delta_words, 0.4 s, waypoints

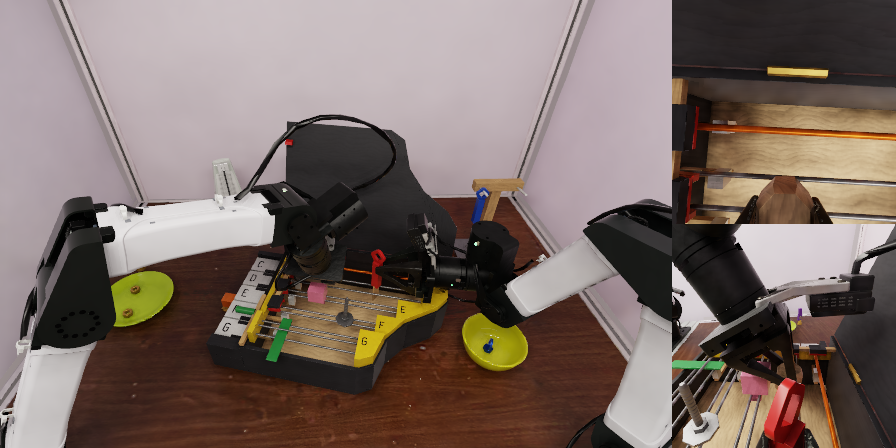R 81 468 464, -99 3 16, 16 0 99, 18. L -31 505 484, 9 88 47, 98 0 -19, 30. Camera 630, 0 62 78, 100 1 0

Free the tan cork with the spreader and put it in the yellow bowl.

R left 1 up 5 away 2 tipaway 1 cw 1 close 18 L right 6 up 22 away 2 tipaway 1 tipright 1 close 30
